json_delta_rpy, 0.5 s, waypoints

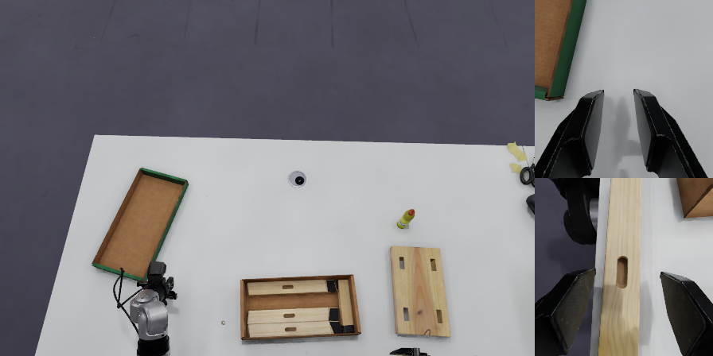R 73 -254 44, 8 64 -76, 99 -10 2, 52. L 278 324 68, 54 -3 -84, -5 -100 0, 24. Camera 42 37 1137, 45 2 -89, 1 -100 -2

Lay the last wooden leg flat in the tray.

{"right": {"position": {"x": -4.7, "y": 1.1, "z": -22.5}, "rotation": {"roll": -0.1, "pitch": 1.5, "yaw": 0.2}, "grip": 0.57}, "left": {"position": {"x": -0.1, "y": 0.0, "z": -0.1}}}
